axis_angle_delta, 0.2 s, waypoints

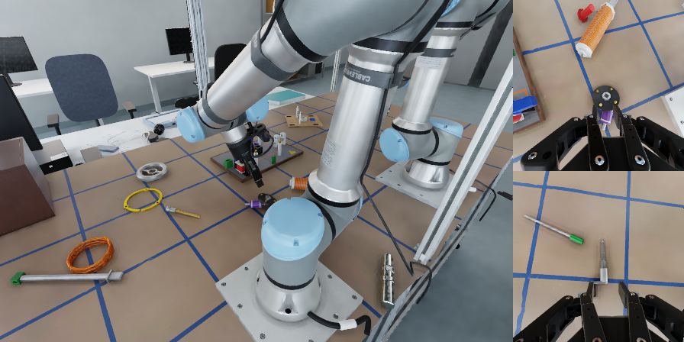R 377 -479 80, -7 -27 -96, -99 -9 10, 45. L 309 205 91, -23 -29 -93, -93 36 12, 31. Camera -235 641 579, 66 -52 -54, -63 -78 -1

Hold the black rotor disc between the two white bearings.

right position: 0.0 0.0 0.0; gripper: 4.4
left position: -0.5 0.2 -0.4; rotation: -0.34 -0.13 -0.93 3.8; gripper: 3.1
